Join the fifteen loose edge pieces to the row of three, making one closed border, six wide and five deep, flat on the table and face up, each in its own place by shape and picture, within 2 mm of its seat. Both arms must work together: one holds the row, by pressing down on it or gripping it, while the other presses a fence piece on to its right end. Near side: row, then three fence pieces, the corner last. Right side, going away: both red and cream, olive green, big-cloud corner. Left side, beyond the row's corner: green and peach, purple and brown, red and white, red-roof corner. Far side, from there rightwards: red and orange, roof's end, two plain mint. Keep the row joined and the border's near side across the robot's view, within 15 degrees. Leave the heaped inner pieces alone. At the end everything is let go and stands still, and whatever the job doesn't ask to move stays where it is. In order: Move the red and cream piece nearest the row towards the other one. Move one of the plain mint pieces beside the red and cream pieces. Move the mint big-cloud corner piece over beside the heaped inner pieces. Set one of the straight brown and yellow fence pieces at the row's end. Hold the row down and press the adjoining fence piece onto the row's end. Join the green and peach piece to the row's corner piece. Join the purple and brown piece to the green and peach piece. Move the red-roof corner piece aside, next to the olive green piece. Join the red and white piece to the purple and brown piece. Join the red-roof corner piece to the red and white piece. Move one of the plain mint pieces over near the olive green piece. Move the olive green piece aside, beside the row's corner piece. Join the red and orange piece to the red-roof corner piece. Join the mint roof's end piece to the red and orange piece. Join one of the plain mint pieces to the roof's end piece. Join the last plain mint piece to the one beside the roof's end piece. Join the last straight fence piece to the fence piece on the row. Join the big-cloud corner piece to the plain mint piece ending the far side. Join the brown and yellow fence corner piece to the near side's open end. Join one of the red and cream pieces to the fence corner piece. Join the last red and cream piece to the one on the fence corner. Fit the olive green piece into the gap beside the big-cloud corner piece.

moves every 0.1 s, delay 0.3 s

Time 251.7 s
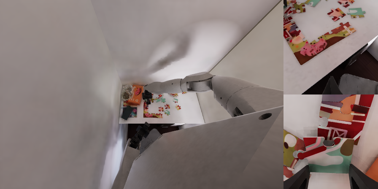C564 R512741353501600501400501491049e589619320 L509713277548562562578501438000e462641144 E462565

R496502503500505500500
R497500502
R499498501
R499497502
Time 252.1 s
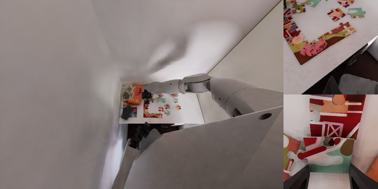C564 R510743355501600501400501499049e586620319 L509713277548562562578501438000e462641144 E462565

R499497502
R499497502
R499497502
R499498502
R500498501
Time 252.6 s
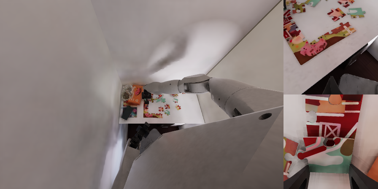C564 R510743355501600501400501500049e586621318 L509713277548562562578501438000e462641144 E462565

hold
R498500502
R496502504
R495502505500501500500
R495501503
R495499501
R497498500
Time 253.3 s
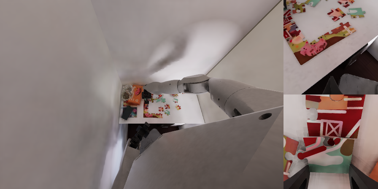C564 R511744356502600501400502501049e585621318 L509713277548562562578501438000e462641144 E462565

hold
hold
hold
R502500500
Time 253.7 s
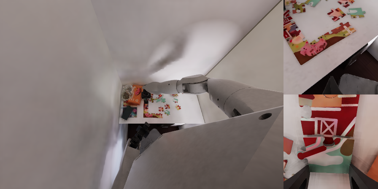C564 R509744356502600501400502502049e584621318 L509713277548562562578501438000e462641144 E462565

R505501499
R507503498
R505502498
R504501499
R503501498
R502501498
R502500499
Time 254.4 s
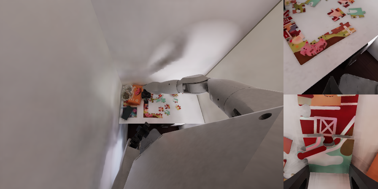C564 R510744356501600501400501502049e584621318 L509713277548562562578501438000e462641144 E462565

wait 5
R498499499
R495498498
R496498498
R497498499
R499498500
hold
hold
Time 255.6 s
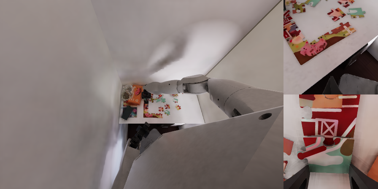C564 R510744356501600501400501502049e584621318 L509713277548562562578501438000e462641144 E462565

hold
hold
R500500500
R500501501
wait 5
R499499501
R500499501
hold
hold
hold
R500499500500500500514
R500499500500500500506
hold
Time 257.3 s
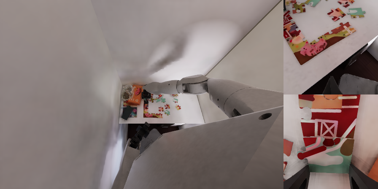C564 R510745356502600501400502502049e584622318 L509713277548562562578501438000e462641144 E462565

hold
hold
hold
R500493500500500500511
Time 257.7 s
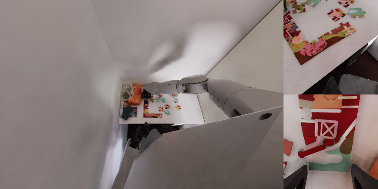C564 R510745356502600501400502502055e584622318 L509713277548562562578501438000e462641144 E462565

R500487500500500500511
R514480498500499500506
R531475500500499500500
R544481502
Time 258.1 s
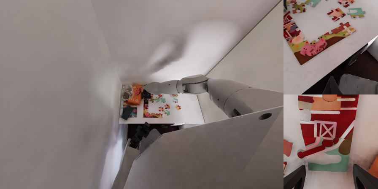C564 R509743354501600500400501501064e587620319 L509713277548562562578501438000e462641144 E462565

R549491501501499498500
R542497496
R538499493
R536498493499498500500
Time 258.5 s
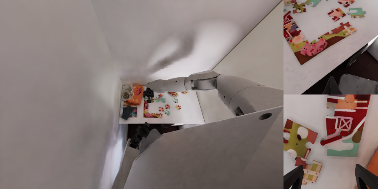C564 R521735355501600501400501500065e598615320 L509713277548562562578501438000e462641144 E462565

R536498495
R540499497500498499500
R541500497
R539500495
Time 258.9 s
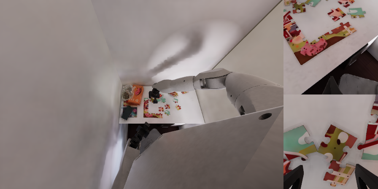C564 R533734352500600500400500498065e609610320 L509713277548562562578501438000e462641144 E462565

R538501494500498499500
R534502495
R531502495
R522507495500498499500
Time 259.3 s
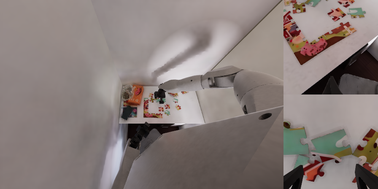C564 R548735352501600501400501496065e618605319 L509713277548562562578501438000e462641144 E462565

R514510494e501498501
R509510494
R505508496
R500505500500499500500
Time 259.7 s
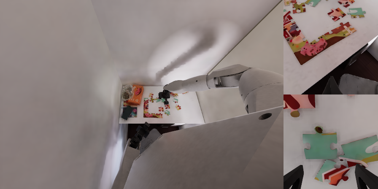C564 R559737350502600501400502493065e622602318 L509713277548562562578501438000e462641144 E462565

R500505499
R500505497
R500506496
R501506496500499500500
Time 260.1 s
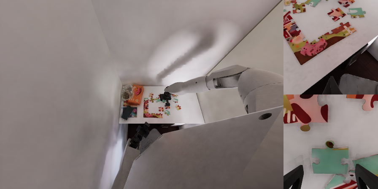C564 R560740348503600500400503492065e622603318 L509713277548562562578501438000e462641144 E462565

R501504497
R501502497
R501501498
hold
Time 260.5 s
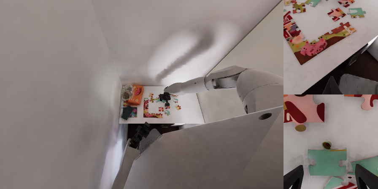C564 R560742347502600501400502491065e621604318 L509713277548562562578501438000e462641144 E462565

hold
hold
hold
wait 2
R501502499
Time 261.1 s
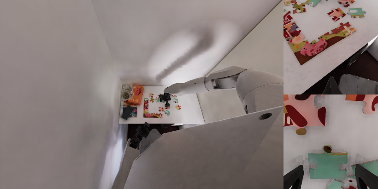C564 R560742347502600500400502491065e620604317 L509713277548562562578501438000e462641144 E462565

R502505498
R502507497
R502507497
R501505498
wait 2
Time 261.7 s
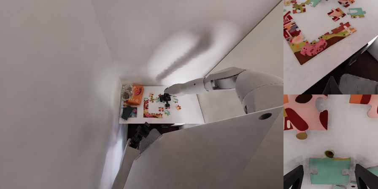C564 R561745346502600500400502491065e620605317 L509713277548562562578501438000e462641144 E462565

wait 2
R500500500500500500495
R500500500500500500495
R500500500500500500492
R500499500500500500492
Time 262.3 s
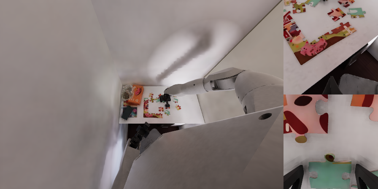C564 R561745346502600500400502491063e620606317 L509713277548562562578501438000e462641144 E462565

R500499500500500500492
R500499499500500500492
R500499499500500500492
R500499500500500500492
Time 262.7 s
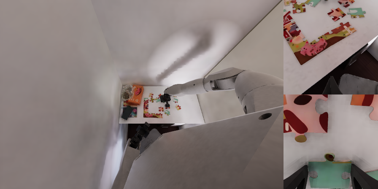C564 R561745346502600500400502491051e620606317 L509713277548562562578501438000e462641144 E462565

R500499500500500500495
R502493501500500500495
R504487502500500500506
R493476495500504500500
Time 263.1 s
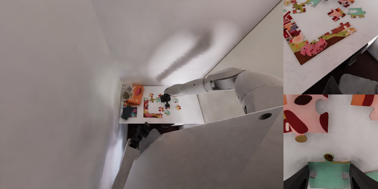C564 R561745346502600500400502491050e620605317 L509713277548562562578501438000e462641144 E462565

R485468492501508500500
R472475486501508501500
R469485483500507501500
R469492481499506501500
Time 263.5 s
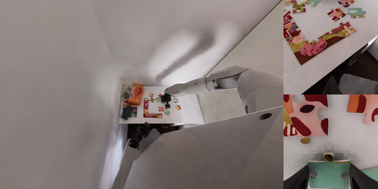C564 R560739343503600500400503496050e622603317 L509713277548562562578501438000e462641144 E462565

R468495480499506501500
R468497481500506501500
R470498482500505501500
R470500481499506501500
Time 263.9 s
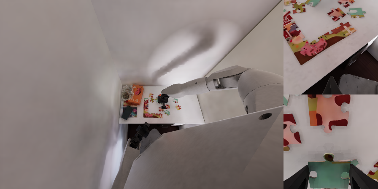C564 R548735337503600500400503506050e621604317 L509713277548562562578501438000e462641144 E462565

R473502483500507501500
R477502486500506501500
R486507490499505500500e488508499
R492511496499506500500e489507499
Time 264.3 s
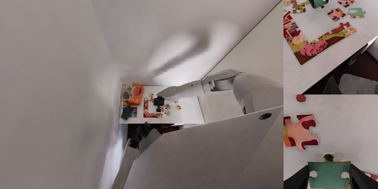C564 R537736330502600501401502515050e616609316 L509713277548562562578501438000e462641144 E462565

R497512501500505500500
R496509502501504500500
R497504502
R497502502500503500500
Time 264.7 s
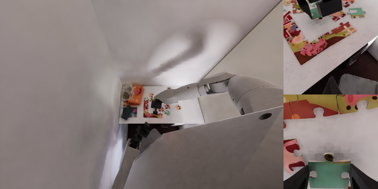C564 R534740326502600499402502522050e613613315 L509713277548562562578501438000e462641144 E462565

R498504501500504501500
R499506502500504500500
R500506501500504500500
R498505501500504500500
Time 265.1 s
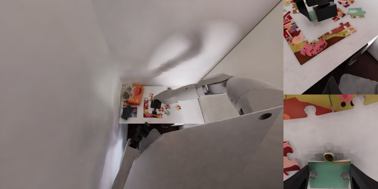C564 R533742327502600500403501526050e611615314 L509713277548562562578501438000e462641144 E462565

R499502501
R499500502
R499498502
R498498503
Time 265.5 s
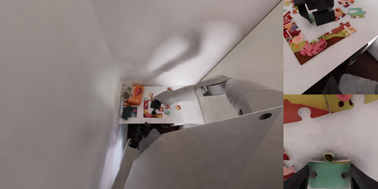C564 R533745326502600500405502530050e610616313 L509713277548562562578501438000e462641144 E462565

R498498503
R498497502
R499498502
R500498502
hold
R500498500500500500514
